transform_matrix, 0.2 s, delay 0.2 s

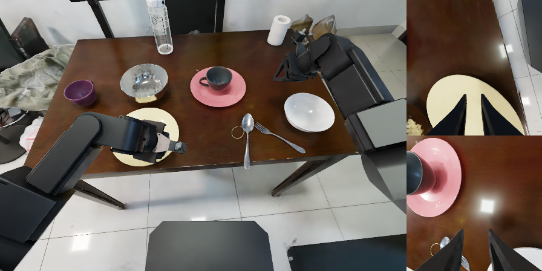R 688 -233 115, 32 37 -87, 20 -92 -33, 31. L 459 136 73, 32 -30 -90, -89 22 -39, 18. Base. Camera 218 26 548, 50 0 -87, 0 -100 0
right matrix: 0.928 0.198 0.316 0.688 0.069 -0.924 0.375 -0.233 0.367 -0.326 -0.871 0.115; gripper: 0.031
left matrix: -0.315 -0.893 0.320 0.459 -0.929 0.221 -0.297 0.136 0.194 -0.391 -0.900 0.073; gripper: 0.018
base: 0.000 0.000 0.000

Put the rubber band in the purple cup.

right matrix: 0.932 0.216 0.292 0.671 0.076 -0.902 0.425 -0.280 0.355 -0.373 -0.857 0.121; gripper: 0.032
left matrix: -0.290 -0.947 0.137 0.481 -0.923 0.240 -0.300 0.082 0.251 -0.213 -0.944 0.071; gripper: 0.019
